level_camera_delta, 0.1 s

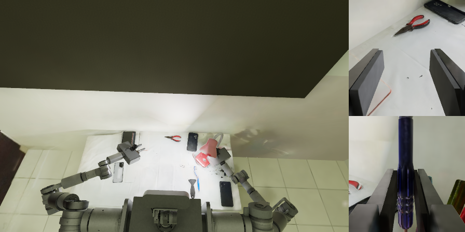R 291 1308 640, -47 -2 88, 88 -1 47, 11. L -210 1246 584, 65 49 57, 66 0 -75, 32. Camera 1435, 1 82 57, 100 -2 0

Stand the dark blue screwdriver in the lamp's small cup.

R495520497497504493489 L500500500500500500499
